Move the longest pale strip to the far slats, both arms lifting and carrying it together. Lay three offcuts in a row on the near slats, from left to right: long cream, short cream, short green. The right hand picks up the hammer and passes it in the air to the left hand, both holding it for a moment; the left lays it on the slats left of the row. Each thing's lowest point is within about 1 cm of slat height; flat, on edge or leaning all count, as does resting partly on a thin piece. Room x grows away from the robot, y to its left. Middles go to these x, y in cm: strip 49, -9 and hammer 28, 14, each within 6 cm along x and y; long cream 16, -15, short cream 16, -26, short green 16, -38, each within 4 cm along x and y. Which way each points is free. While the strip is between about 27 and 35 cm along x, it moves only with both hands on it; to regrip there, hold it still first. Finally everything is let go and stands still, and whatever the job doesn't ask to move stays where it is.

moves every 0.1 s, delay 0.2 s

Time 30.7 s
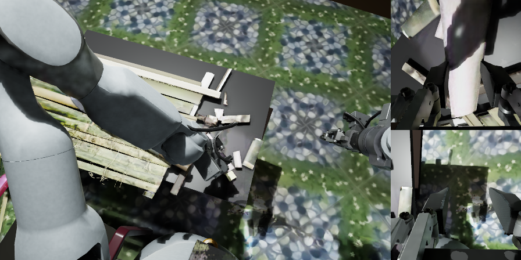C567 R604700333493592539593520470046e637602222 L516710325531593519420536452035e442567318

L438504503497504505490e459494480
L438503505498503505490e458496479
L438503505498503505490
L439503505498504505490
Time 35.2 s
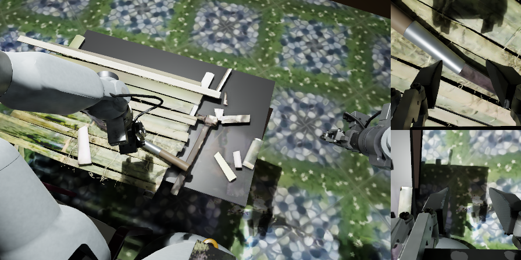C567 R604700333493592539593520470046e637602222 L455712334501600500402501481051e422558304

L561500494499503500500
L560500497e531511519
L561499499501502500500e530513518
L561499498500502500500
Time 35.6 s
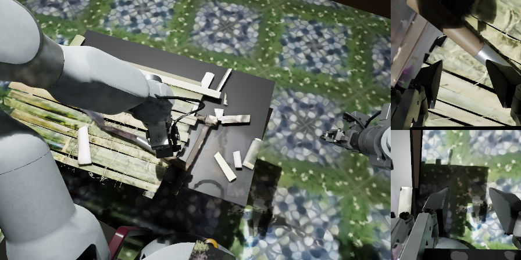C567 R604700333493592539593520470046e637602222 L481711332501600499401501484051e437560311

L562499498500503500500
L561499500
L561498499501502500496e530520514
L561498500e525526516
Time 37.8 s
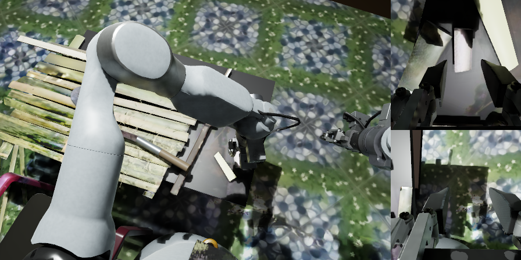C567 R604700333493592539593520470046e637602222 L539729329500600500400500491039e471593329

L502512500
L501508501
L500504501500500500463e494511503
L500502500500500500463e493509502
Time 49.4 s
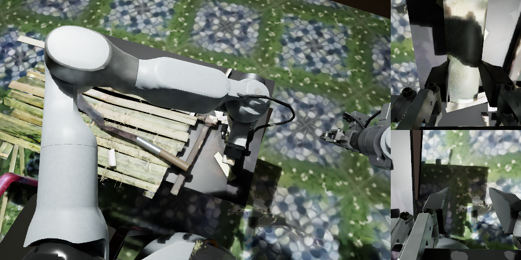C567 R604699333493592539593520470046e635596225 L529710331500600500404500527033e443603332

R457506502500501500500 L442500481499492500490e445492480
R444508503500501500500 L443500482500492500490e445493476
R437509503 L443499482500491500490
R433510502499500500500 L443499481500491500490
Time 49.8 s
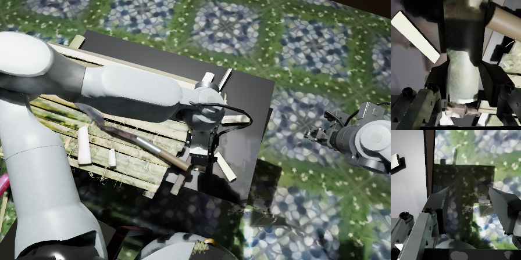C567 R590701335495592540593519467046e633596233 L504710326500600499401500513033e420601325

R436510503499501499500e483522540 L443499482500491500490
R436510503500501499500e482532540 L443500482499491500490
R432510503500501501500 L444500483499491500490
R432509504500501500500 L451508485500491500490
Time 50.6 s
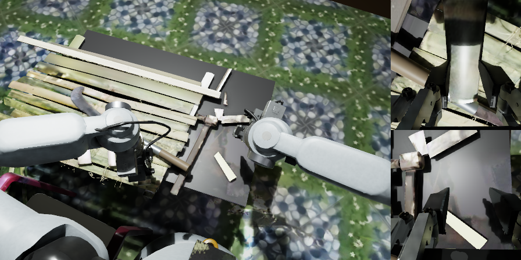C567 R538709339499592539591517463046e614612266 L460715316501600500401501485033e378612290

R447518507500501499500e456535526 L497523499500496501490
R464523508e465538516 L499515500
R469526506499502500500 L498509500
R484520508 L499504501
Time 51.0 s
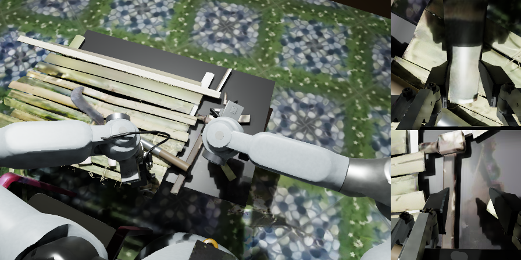C567 R515714342500592539590517460046e598626278 L459726314501600500402501479033e379612292

R490516506
R497511503e494508501
R499505501e497505500
hold
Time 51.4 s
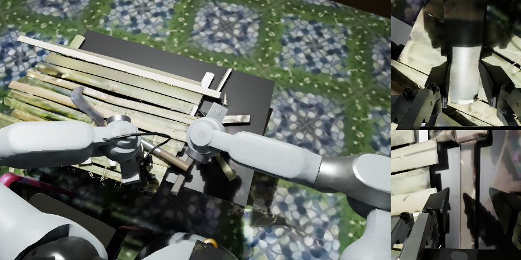C567 R508721344500592538589517458046e590633281 L458727314501600500402501479033e379612293

R500500502
hold
hold
hold
hold
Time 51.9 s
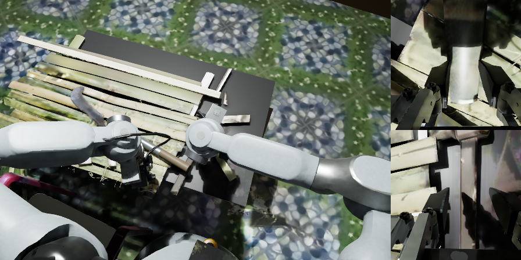C567 R508722344500593538589517458046e589635280 L458727314501600500402501479033e379612293

hold
hold
hold
R498501493 L500500501500500500518
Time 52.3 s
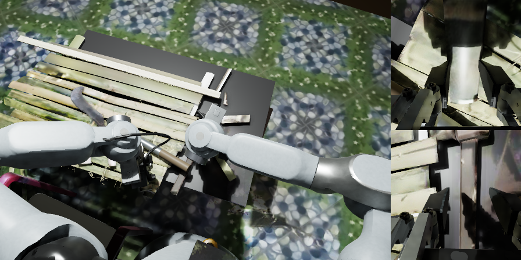C567 R508722344501592538590517459046e589635281 L458727314501600500402501479033e379612293

R495501485 L500499501500500500518
R492508480501499499496 L500498501500500500515
R491515479 L500496501500500500505
R494524487 L500489500
R497527501 L501483500
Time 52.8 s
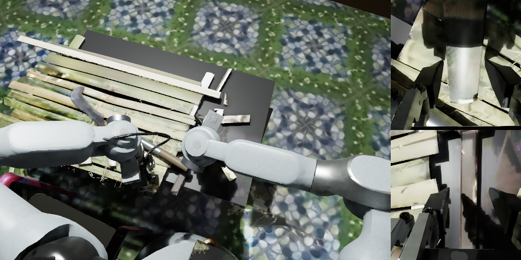C567 R506723340501591540589517459045e589635281 L458727315500600500402500479049e379612292

R501524507 L502474502
R501520506e496519495 L501468503
R500513503e498517494 L500463508
R499509500 L498461512
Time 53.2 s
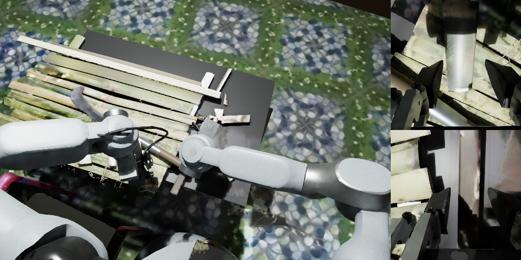C567 R505733340501592540590516460043e586640280 L457720315500600499402500478049e377613289

R499503501500500500460 L497467515
R499501500500500500460 L497474514
R499500499499500501470 L497482511
R499501499499500501474 L498486509
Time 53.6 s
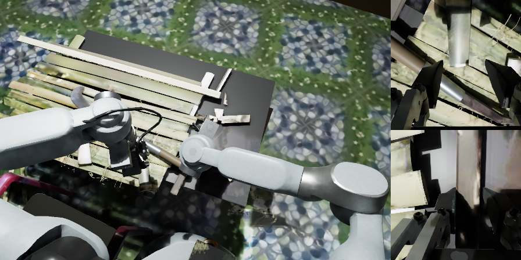C567 R505735341502592540590516459029e585644279 L456706318500600499402500479049e374614284

R499501499500500500474 L499492505
R499501499500500500474 L500497503
Re501505497
Re501505497
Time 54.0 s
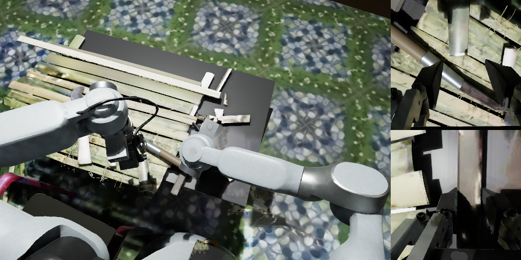C567 R505735341501592540590516459027e585644279 L456702321500600499402500478049e374614283

hold
hold
hold
R502499498 L502496503499499499500
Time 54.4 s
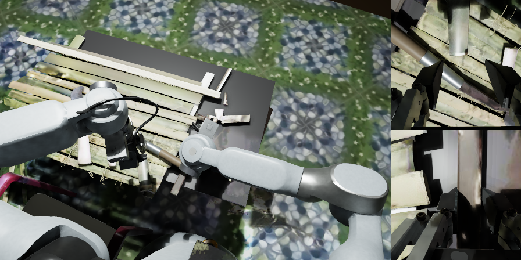C567 R505735341501592540590516459027e586645279 L456702321500600499402500478049e374614283

R504497497500498500490 L504493506497498498500
R509497496500495500490 L505490512496496497500
R512498495500493500490 L506488514496494497500
R514498496500493499490 L508485518495492496500
R514499496500494499490 L509484520493491495500
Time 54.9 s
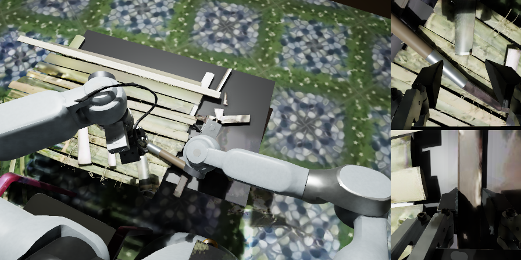C567 R506735339498592540591518464026e589644277 L458699323504600494403503475049e375612285

R510492498501497499490e511503493 L509483522493491495500
R507485500502499498490e507503495 L509483522493491495500
R501472502503499499490 L509482522493491495500
R497460504505498500490 L509482522493491495500e511482513
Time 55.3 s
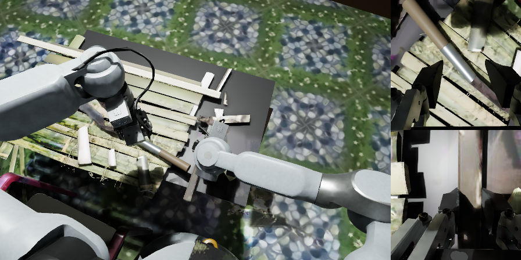C567 R511734337497592539594516470025e594643275 L463692329513598484407506463049e378609291

R501451506508497500490 L510483521493491495500e511480513
R504448506509496500490 L509485521493490495500
R504457505513492505490 L510486519492490495500
R504466506516488509490 L511486517492491495500
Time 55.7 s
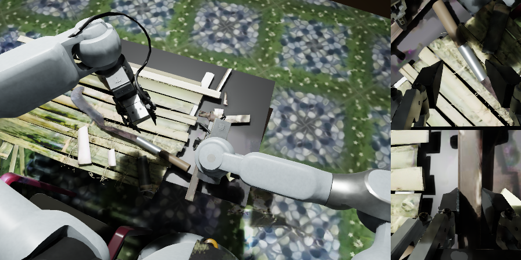C567 R512721337497590544595516474025e599639273 L468684337523594475413508451049e383603296

R507475501515488510490 L512487516493491495500
R507477501515488510490e539502460 L513488515493491495500e512484511
R507476501515488510490e536503458 L514489513492491495500e514483511
R508478500514489510490 L513490513492491496500
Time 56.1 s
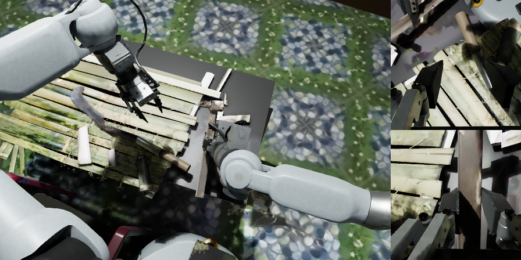C567 R514708339478577560595531494025e613635262 L474679342534588468421508439049e387599300

R507476502515488510490 L514491512492491496500
R508477502515488509490 L516492510492491496500
R510478502515489509490 L517492508493491495500
R510478503515490510490e515503466 L518493507493491495500e509493507
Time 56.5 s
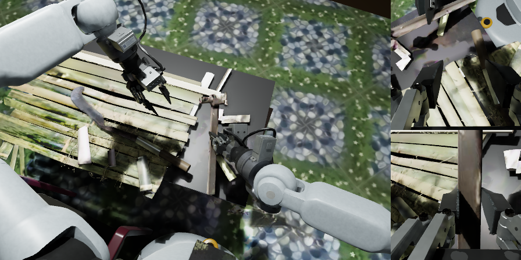C567 R516700339456558569588544519025e626635245 L480674346545581462430505429049e392595305

R511478505515490510490e511505470 L519494505492491495505e510492507
R512477506515490510490 L519495505492492495505
R513474508516490510490 L520496504492491495500
R513475508516490510490 L521498502492491496500
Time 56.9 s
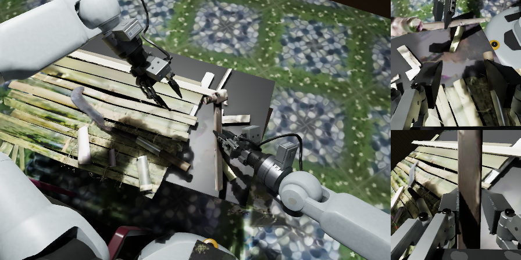C567 R519693339437535569575549544025e631636232 L489670348556572459440502420052e395593307

R513476508516490509490 L523497500493492495500
R513476509516490509490 L523497499493492495500
R513475509516490510490 L524499497492492495500
R512476508516490510490e491519508 L525500495492492495500
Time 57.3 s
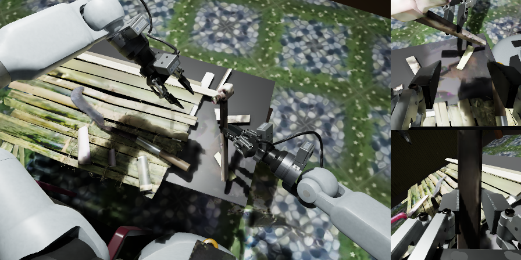C567 R522684339422511562559547566025e632638229 L498668349567563460451497413054e397595309

R512476508515490510490e488521511 L526501493491492495500
R513476509516490510490 L527500492491492495500
R513476510515491509490 L525501493492493495500
R512479510514492508490 L523501492493494495500
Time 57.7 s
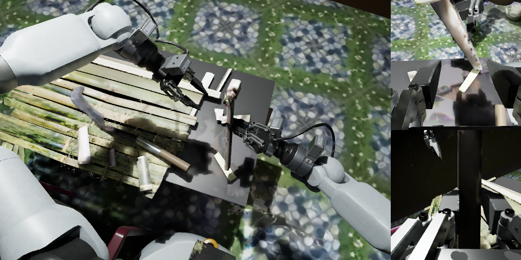C567 R525676339412486546538538584024e628645233 L509667347576552462462489408054e397597311

R510481508512493507490 L519502494494495497500
R509484508510495506490 L516501494495496497500
R507487507507497505490 L512500496497497498500
R505489506505498504490 L509501496498498499500
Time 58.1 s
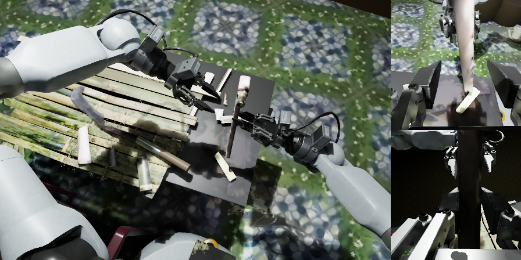C567 R528669340409470530522525594024e621650241 L518667345583544465470482406054e398599312

R503491504503499502490 L505500498
R502493505 L502501497
R502493504e499503498
R501492503e499503498
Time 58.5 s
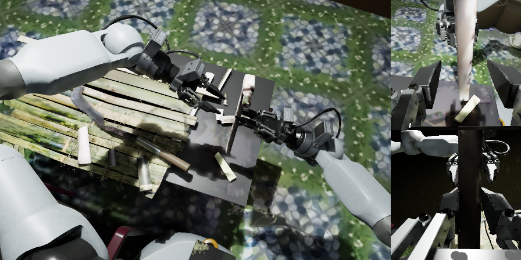C567 R530668341410465525518522596025e618653245 L521667345584542466472481406054e398599312

R501492503
R500493502
R500494502
R500495502
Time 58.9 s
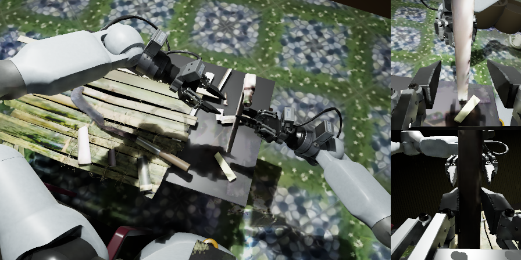C567 R530667341410465525518522596025e618654244 L521667344584542466472481406054e398599312

R500497501
hold
hold
hold
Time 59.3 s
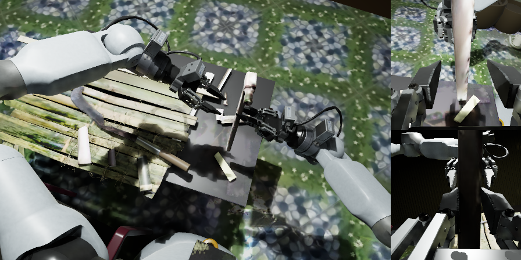C567 R530666341410464525518521596025e618654244 L521668344584542466472481406054e398600312

hold
L505503498
L511506496
L519509491499500500500
L523511490
L520510489499500499495
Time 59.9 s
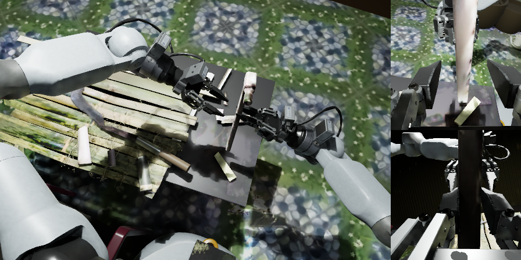C567 R530666341410464525518521596025e618654244 L524669343584542467472480406054e400600313

L516508492499500499495
L511506495
L508503496
L503501499500500500460
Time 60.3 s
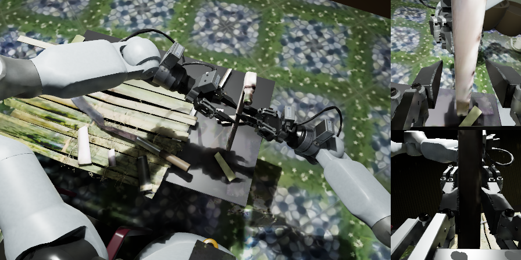C567 R530666341410464525518521596025e618654244 L532673340585541466473479406050e404600317

L501500499500500500460
L500499500500500500463
L500499500500500500475
L500500500500500500475
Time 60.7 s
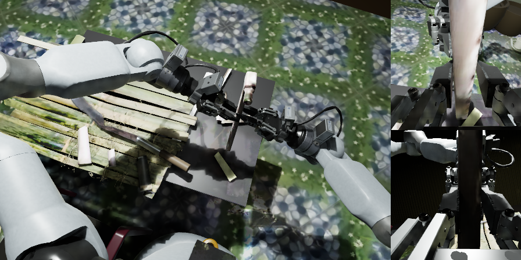C567 R530666342410464525519521596025e618653244 L533674339585541466473479406027e405601317

L500500499500500500475
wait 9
R500500500500500500527
R500500500500500500527
R500501500500500500522 L500500501500500500476
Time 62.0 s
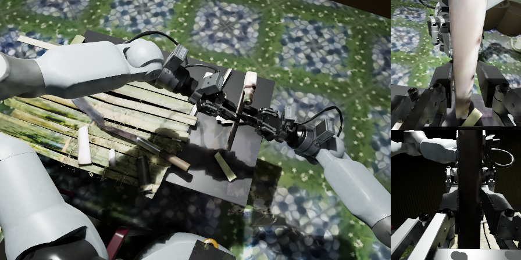C567 R530666342410464525519521596026e618653244 L533674339585541467473479406026e405601317

R500505500499500499507 L502496502501500499477
R500505500 L502496502501500499477
R500504500 L501497502
R500503500 L501498502
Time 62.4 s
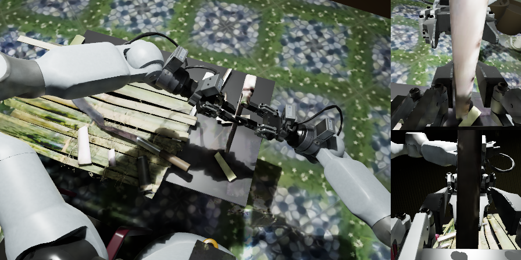C567 R530664342410464524518520596050e618653244 L532675338584542466473479406025e405601317

R501502500
R509505498499502498500
R518508496498503496500
R529509491497504494500 L490500503501501502490
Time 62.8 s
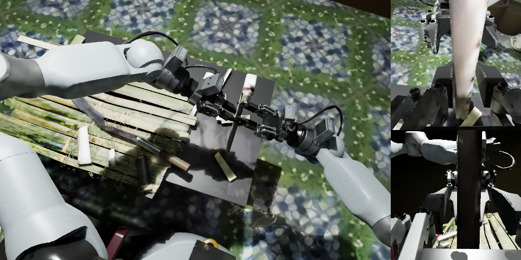C567 R530665341410465525519521596050e619653243 L533675339585541466473479406025e404600317

R534507488496504492500 L480500505503502503490
R544504483495505490500 L469501510504502505490
R550500479495505490500e524482454 L463503511505503507490
R549497478496505491500e520484453 L456502513507504508490
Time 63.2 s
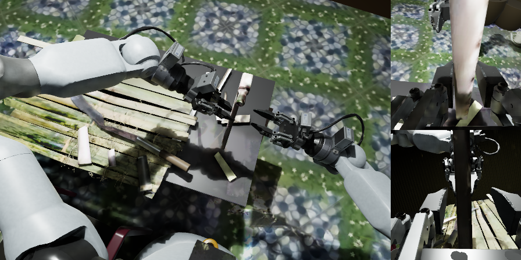C567 R543670337409476533527524593050e626648234 L528674340582545465471482406025e402599315

R545493480497506492500 L451502515507504508490
R536494483497504493500 L446502517508504509490
R530494486497503494500 L442503518509505510490
R519495490498502495500 L442503519509505510490
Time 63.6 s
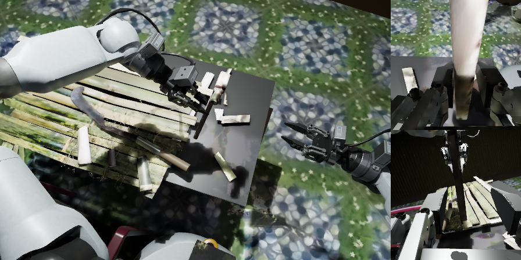C567 R563670329409491541538526589050e634639217 L509675345574557465465488407025e397597310

R514496492499502496500 L442505519508505510490
R506498496e500500492 L441506518508505510490
R501499499e499504497 L441507518509504510490e488503487
R499498500 L442508518509504510490
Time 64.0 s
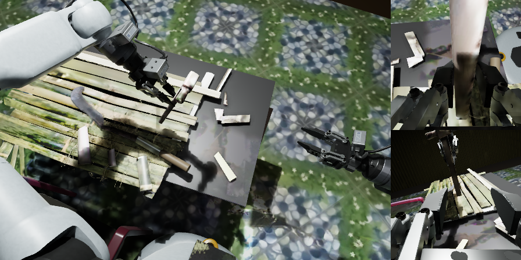C567 R572669325410498544542526587050e636634209 L485676352561572467457495410025e391596304

L443508517508505510490
L442508518508505510490
L441510518509504510490
L441512517509504510490
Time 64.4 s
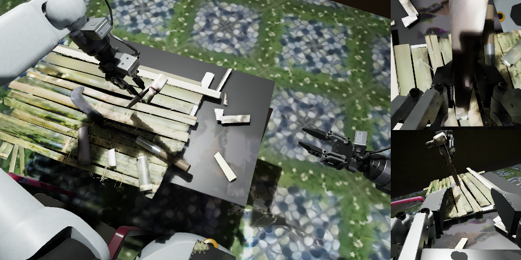C567 R572669325410498544543526587050e636635208 L461679360547584473449501414025e387597300

L442512515508504509490
L442512516508504509490e496495492
L442513516508504510490e497494493
L441514517508504511490
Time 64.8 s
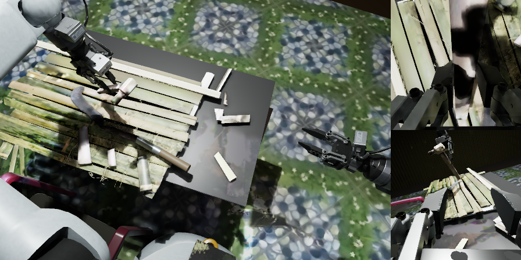C567 R572669325410498544542526587050e636635208 L437683367534592482442505419025e383598296

L443514516508504510490
L442516515508504510490
L443515516509505509490
L442514516509505509490
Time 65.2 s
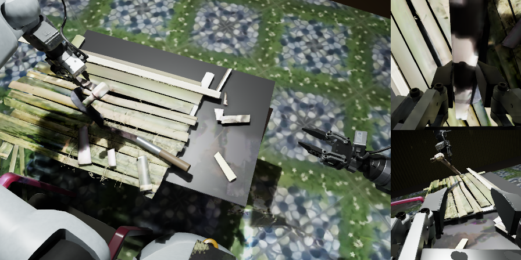C567 R572669325410498544542526587050e636635208 L413688375519598492435506425025e381598293

L441515515508504510490e495504493
L442515515508504510490e496505494
L441514515509504510490
L441514514509504510490
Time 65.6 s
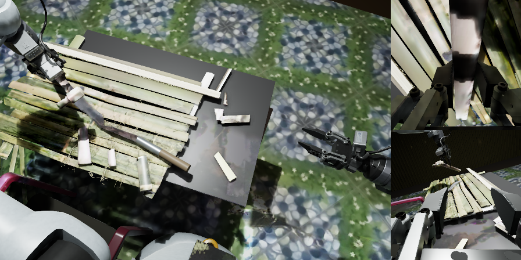C567 R572669325410498544542526587050e636635208 L389694382505600505427507432025e379601290

L442514514508505510490
L443516515508506509490e523455522
L430515514508506512490e515479517
L436528506508504515490
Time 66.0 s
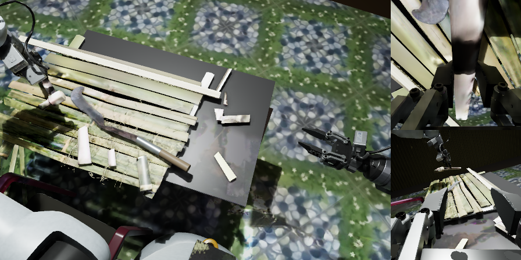C567 R572669325410498544542526587050e636635208 L370701390496598518421508439025e379600289

L463540503509504513490
L491542500506505507490
L499538498503503505490
L498529501502502503490
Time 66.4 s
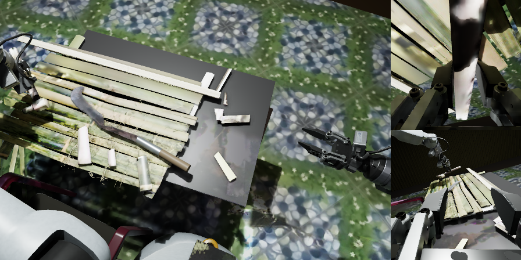C567 R572669325410498544542526587050e636635208 L351712394481593531416501445025e381599292

L498523500
L495513502e509500513
L494506502e508499511
L494502501
